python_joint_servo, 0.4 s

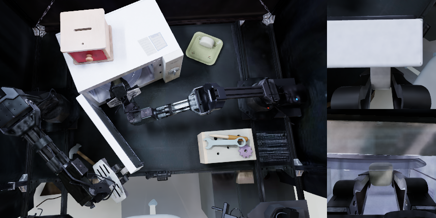R joints 9 62 -43 98 -73 -75, 107 184 85, 90 37 -23, -39 92 -2, 30. L joints -51 14 -2 21 77 89, -285 138 167, 20 -29 -94, -83 -56 -1, 17. Camera -239 -10 1010, 21 -1 -98, -6 -100 0
right.servo_j([0.149, 1.081, -0.755, 1.709, -1.277, -1.301])
right.gripper.move(0.030)
left.servo_j([-0.898, 0.246, -0.034, 0.363, 1.348, 1.555])
left.gripper.move(0.017)

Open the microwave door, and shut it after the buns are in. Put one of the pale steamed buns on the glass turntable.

right.servo_j([0.143, 1.104, -0.782, 1.689, -1.257, -1.290])
right.gripper.move(0.018)
left.servo_j([-0.907, 0.249, -0.034, 0.361, 1.349, 1.552])
left.gripper.move(0.000)
